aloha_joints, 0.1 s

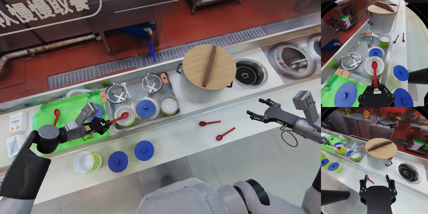R joints -64 46 106 -122 47 59 71, 262 -433 264, 76 30 -57, 38 -92 3, 70. L joints -123 70 127 -104 -64 29 -49, 435 190 121, 22 -60 -77, -94 -34 0, 12. Camera 187 4 845, 32 -11 -94, -31 -95 0
[-2.151, 1.228, 2.208, -1.817, -1.125, 0.509, -0.853, 0.17, -1.109, 0.797, 1.841, -2.122, 0.817, 1.026, 1.234, 1.00]

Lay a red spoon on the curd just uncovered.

[-2.134, 1.230, 2.216, -1.820, -1.123, 0.495, -0.836, 0.00, -1.109, 0.797, 1.841, -2.122, 0.817, 1.026, 1.234, 1.00]
